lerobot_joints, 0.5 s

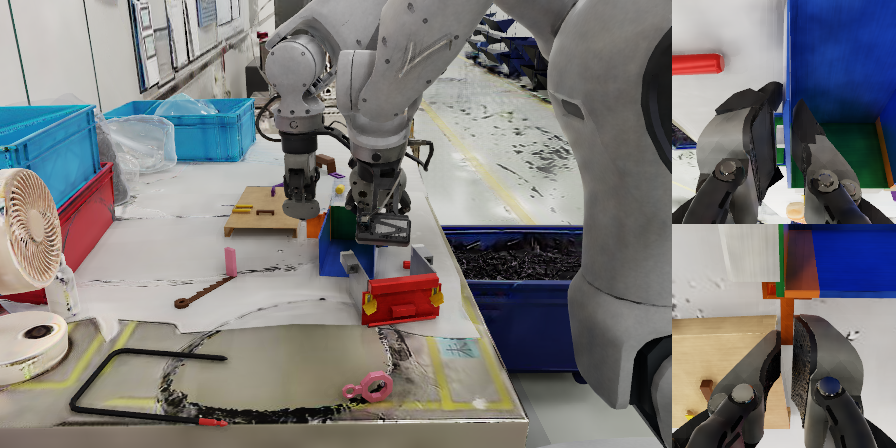R joints 43 -95 -72 -72 -87 -29 -51, 484 -115 49, -3 -3 -100, 16 99 -3, 6. L joints -50 -89 56 -98 165 30 16, 373 -9 55, -4 -28 -96, 99 -14 0, 3. Camera 447 791 400, -2 -93 -38, -100 2 0
{"right_j1.pos": 42.8, "right_j2.pos": -95.2, "right_j3.pos": -71.6, "right_j4.pos": -71.7, "right_j5.pos": -86.9, "right_j6.pos": -29.5, "right_j7.pos": -50.6, "right_grip.pos": 5, "left_j1.pos": -49.6, "left_j2.pos": -89.2, "left_j3.pos": 55.6, "left_j4.pos": -97.5, "left_j5.pos": 165.3, "left_j6.pos": 30.0, "left_j7.pos": 16.1, "left_grip.pos": 3}

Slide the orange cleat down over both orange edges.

{"right_j1.pos": 42.2, "right_j2.pos": -95.2, "right_j3.pos": -71.7, "right_j4.pos": -71.6, "right_j5.pos": -86.7, "right_j6.pos": -29.2, "right_j7.pos": -50.1, "right_grip.pos": 15, "left_j1.pos": -49.6, "left_j2.pos": -89.2, "left_j3.pos": 55.6, "left_j4.pos": -97.5, "left_j5.pos": 165.3, "left_j6.pos": 30.0, "left_j7.pos": 16.1, "left_grip.pos": 0}
